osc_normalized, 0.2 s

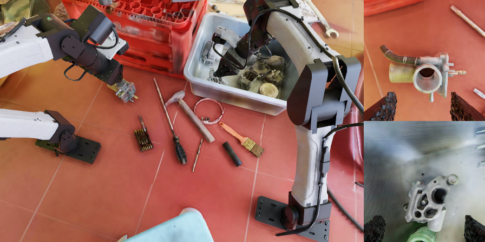R 374 -46 112, -17 45 -88, 95 -17 -26, 71. L 224 268 133, 32 -8 -94, -25 -97 0, 50. Camera -113 -59 728, 39 12 -91, 31 -95 1

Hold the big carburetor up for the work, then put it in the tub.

[-0.001, 0.003, -0.009, 0.000, 0.000, 0.000, -0.52, 0.000, 0.000, 0.000, 0.000, 0.000, 0.000, -0.06]
